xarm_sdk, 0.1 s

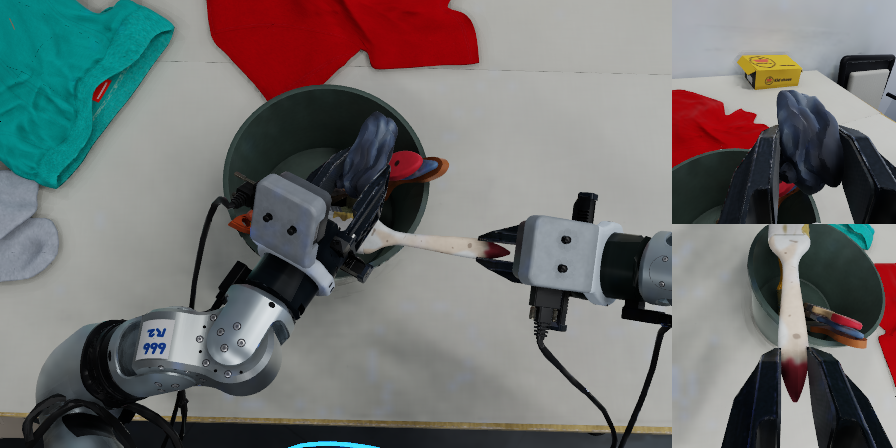R 276 -116 209, 23 76 -61, 96 -8 27, 14. L 323 -5 260, 87 -49 -7, -47 -86 19, 29. Camera 92 17 842, 30 0 -95, 5 -100 2
right.set_servo_cartesian([276.2, -115.9, 209.4, 156.0, -48.3, 103.7])
right.set_gripper_position(147)
left.set_servo_cartesian([322.6, -4.8, 260.4, 110.2, -78.2, 40.8])
left.set_gripper_position(312)

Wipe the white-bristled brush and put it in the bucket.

right.set_servo_cartesian([303.6, -105.2, 225.6, 156.0, -43.9, 99.8])
right.set_gripper_position(0)
left.set_servo_cartesian([316.1, -16.1, 266.4, 113.7, -78.1, 36.5])
left.set_gripper_position(0)
